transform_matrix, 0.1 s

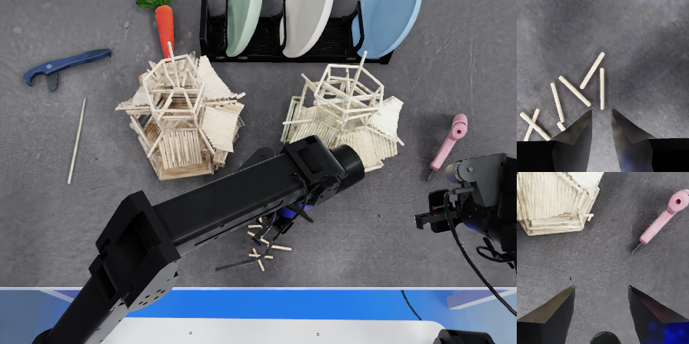R 247 -296 170, 56 12 -82, 21 -98 0, 43. L 259 -40 56, 13 17 -98, 76 -65 -1, 15. Camera -3 10 848, 39 -2 -92, 0 -100 2
right matrix: 0.801 0.206 0.561 0.247 0.167 -0.979 0.121 -0.296 0.574 -0.003 -0.819 0.170; gripper: 0.043
left matrix: 0.638 0.759 0.130 0.259 0.741 -0.651 0.165 -0.040 0.210 -0.009 -0.978 0.056; gripper: 0.015

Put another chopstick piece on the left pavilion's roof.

right matrix: 0.802 0.206 0.561 0.247 0.167 -0.979 0.120 -0.296 0.573 -0.003 -0.819 0.170; gripper: 0.044
left matrix: 0.638 0.759 0.128 0.264 0.741 -0.650 0.168 -0.032 0.211 -0.012 -0.977 0.037; gripper: 0.016
